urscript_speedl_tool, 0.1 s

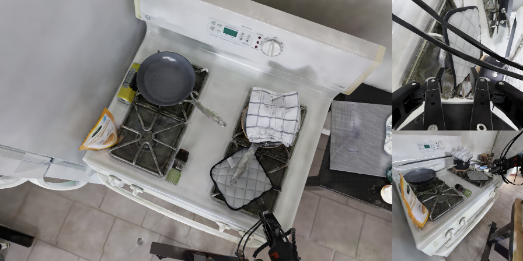R 211 870 -58, -25 53 81, -15 -85 51, 42. Camera 954, 0 97 23, 100 0 0

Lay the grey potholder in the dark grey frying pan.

speedl(in_tool([0.006, -0.042, 0.056, 0.00, 0.00, 0.00]), a=5)
rq_move(132)
